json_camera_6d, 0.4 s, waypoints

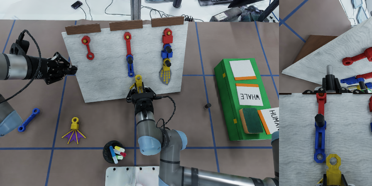R -2 -36 741, -12 -73 67, 99 -12 5, 30. L -272 -92 617, 50 -8 86, 59 -70 -41, 21. Camera 797, 2 -35 -94
{"right": {"position": [-0.002, -0.036, 0.741], "rotation": [-0.041, -0.673, -0.738, 0.992, -0.119, 0.053], "gripper": 0.030}, "left": {"position": [-0.272, -0.092, 0.617], "rotation": [-0.635, -0.712, 0.299, 0.590, -0.697, -0.407], "gripper": 0.021}}

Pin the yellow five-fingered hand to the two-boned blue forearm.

{"right": {"position": [-0.019, -0.038, 0.742], "rotation": [-0.041, -0.674, -0.738, 0.992, -0.119, 0.053], "gripper": 0.014}, "left": {"position": [-0.249, -0.089, 0.616], "rotation": [-0.635, -0.712, 0.301, 0.591, -0.698, -0.405], "gripper": 0.005}}
